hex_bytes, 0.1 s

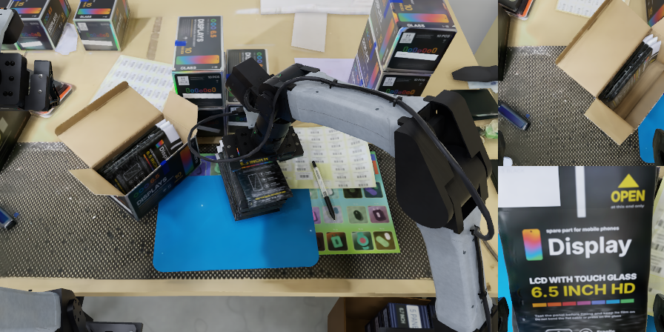R 22 660 473, -16 97 16, 95 10 31, 98. L -328 418 407, -1 88 48, 100 1 1, 98. Camera 731, 1 82 57, 100 -1 0

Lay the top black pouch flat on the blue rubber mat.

7F480882A7F87EE800000800800800800800800000
